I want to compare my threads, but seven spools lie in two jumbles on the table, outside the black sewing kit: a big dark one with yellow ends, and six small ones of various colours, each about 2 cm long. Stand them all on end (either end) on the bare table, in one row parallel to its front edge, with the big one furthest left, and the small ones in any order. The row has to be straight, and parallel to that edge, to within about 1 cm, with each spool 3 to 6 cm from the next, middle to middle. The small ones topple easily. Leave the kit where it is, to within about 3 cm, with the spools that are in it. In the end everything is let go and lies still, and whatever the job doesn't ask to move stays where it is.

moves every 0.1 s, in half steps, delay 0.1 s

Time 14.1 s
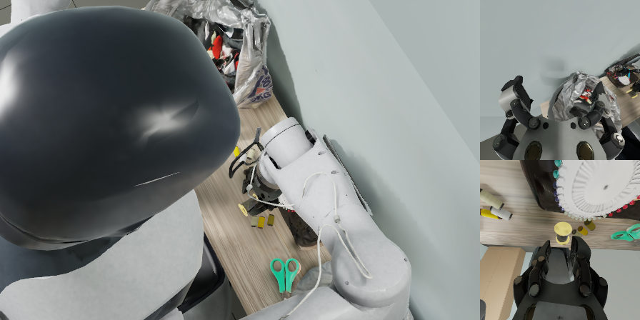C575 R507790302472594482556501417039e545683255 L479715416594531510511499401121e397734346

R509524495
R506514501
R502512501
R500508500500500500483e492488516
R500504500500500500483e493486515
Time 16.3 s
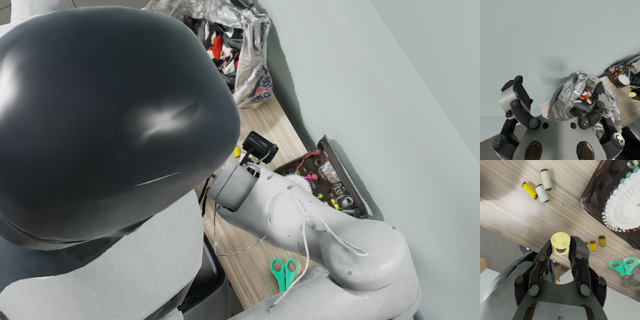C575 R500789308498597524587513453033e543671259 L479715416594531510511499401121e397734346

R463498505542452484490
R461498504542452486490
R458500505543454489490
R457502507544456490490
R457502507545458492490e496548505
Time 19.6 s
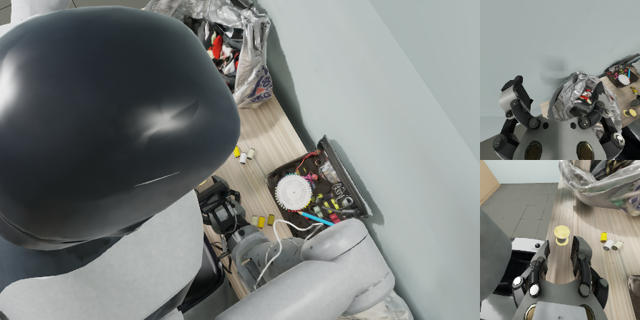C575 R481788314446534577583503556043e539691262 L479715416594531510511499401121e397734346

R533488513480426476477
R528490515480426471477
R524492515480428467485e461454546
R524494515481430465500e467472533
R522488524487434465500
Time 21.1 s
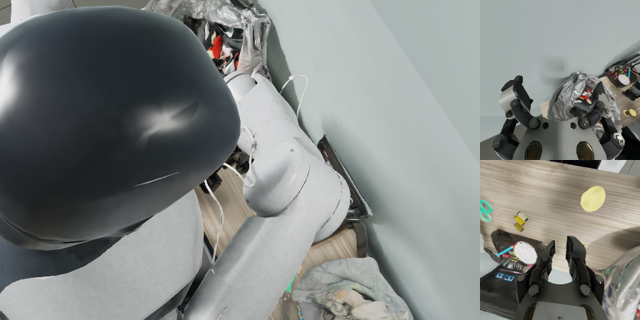C575 R499784321497597476434516573021e520665283 L479715416594531510511499401121e397734346

R514492513544446492500e551474457
R515494509544446501500e572490441
R507498510546448510500
R508502506544458514500
R516506503541464512500e556510440
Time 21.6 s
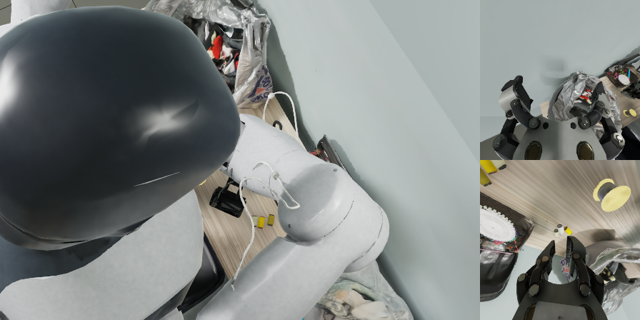C575 R502783326500598520406493535021e530659274 L479715416594531510511499401121e397734346

R514514502527480508500e542526458
R505522498513496506500
R498514499
R500506500
hold
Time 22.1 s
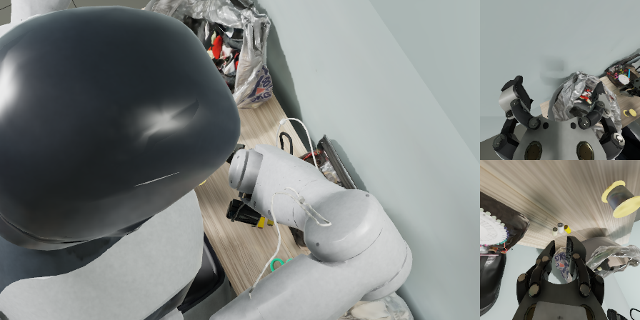C575 R503786327492593536403484520021e537663267 L479715416594531510511499401121e397734346

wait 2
R499512502
R497524503
R493540501
R488550501
R489542499e504546502
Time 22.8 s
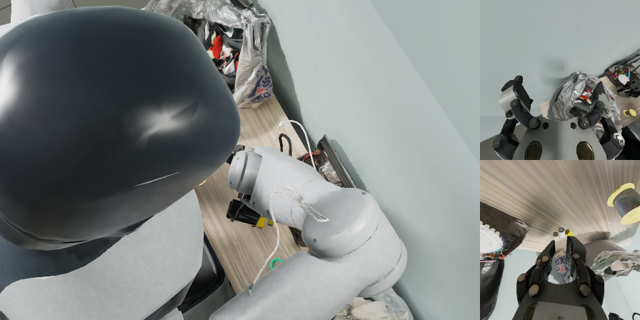C575 R503791328492593536403484521021e537667268 L479715416594531510511499401121e397734346

R489528499e507538494
R496514500
R497508501
R499506502500500500494
R497506501500500500494
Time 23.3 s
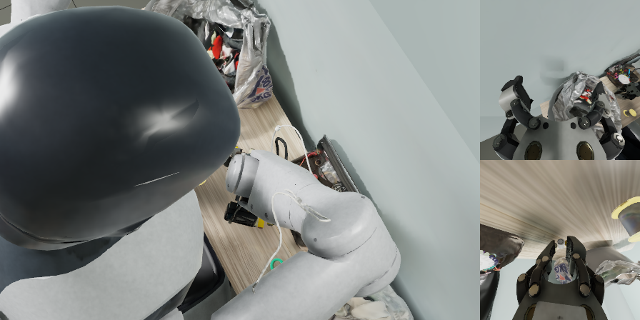C575 R502797327492593536403484520021e537673268 L479715416594531510511499401121e397734346

R498504499500498500489
R498500499500498500492
R500500500500500500495e504504495
R500500500500500500495e504506495
R498500499499500502495
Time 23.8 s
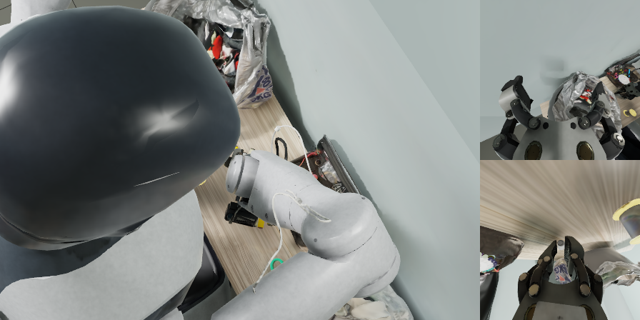C575 R502797328492593536403484520014e537674268 L479715416594531510511499401121e397734346

hold
hold
hold
hold
R501486498499502497490
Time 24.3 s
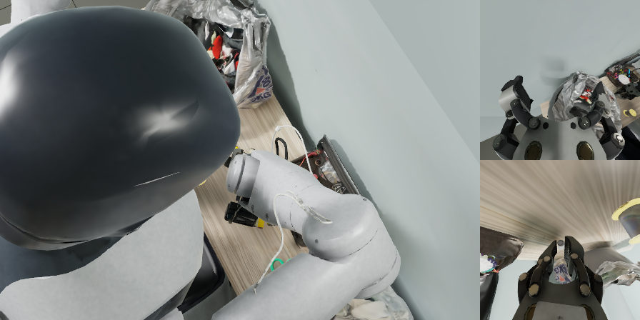C575 R502797327491593536403483520014e538674268 L479715416594531510511499401121e397734346

R500472496
R493466490489522499490
R492472485478544501490
R479478488473554510490
R478486490470556517490e505530494
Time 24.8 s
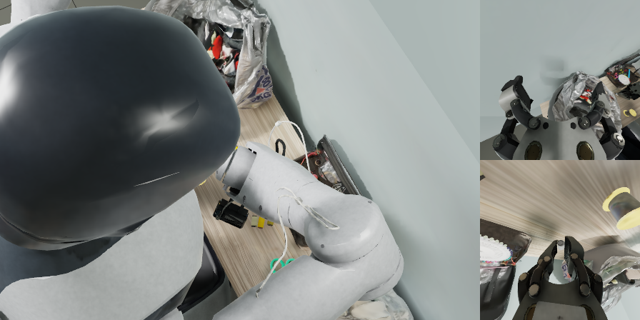C575 R501792324499597525410488542014e538673267 L479715416594531510511499401121e397734346

R482492492469558523490
R483494494473560525490
R482496492476560528490
R483496490479560532490e508512488
R485498489482560534490e509504485
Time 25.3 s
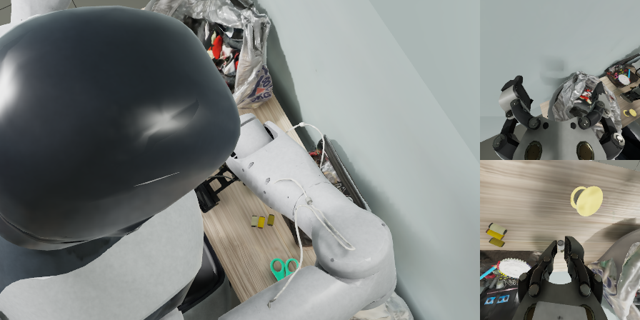C575 R495790320483598503447488584014e541681263 L479715416594531510511499401121e397734346

R496498489484556530490
R492498488487556533490
R488498488489558537490
R488498488493558539490e524524438
R487498485497558540490e524526430
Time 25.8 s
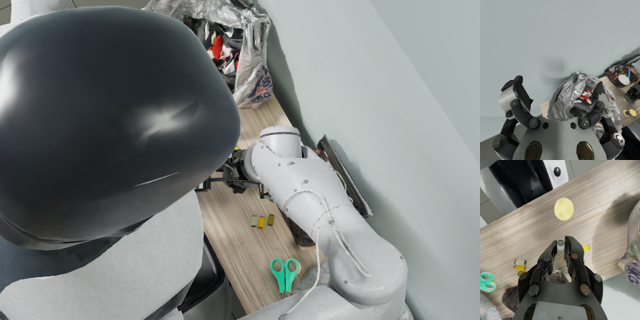C575 R492789318454589507499491600014e545686253 L479715416594531510511499401121e397734346

R487500481502556538490
R486500478505558537490
R483498479508558539490
R482496481513558539490
R483498479516556536490e481564379
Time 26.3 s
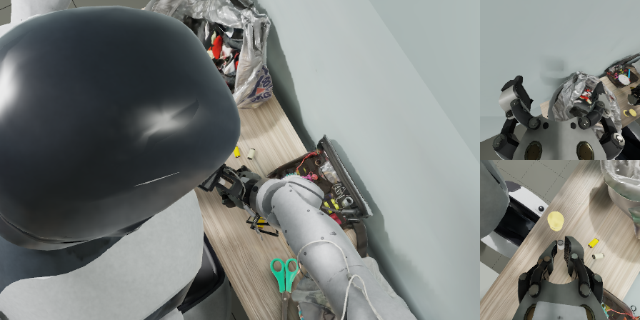C575 R488788315439568540550495586014e548695231 L479715416594531510511499401121e397734346

R484500477520556533490e469566382
R486502478523558531490
R482504476524556529490
R480510476521550521490
R478516476517546515490
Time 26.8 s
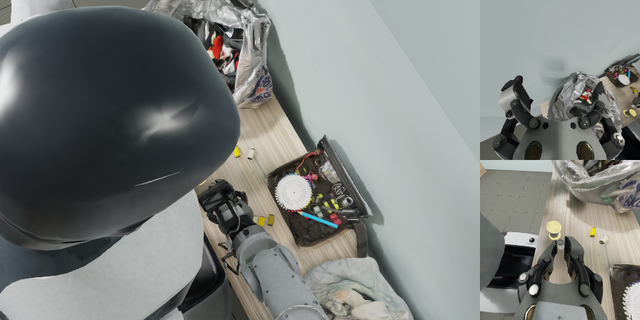C575 R486787312455540580586497550014e541709208 L479715416594531510511499401121e397734346

R482520483509528509490
R483528485500512504490
R497518497e485514493
R497504501e492508494
hold
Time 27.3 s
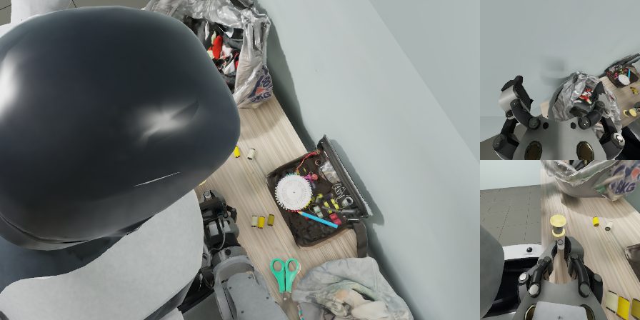C575 R483791309468533589594499534013e534717202 L479715416594531510511499401121e397734346

hold
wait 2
R500508500
R500514500
R497510501
R497506501
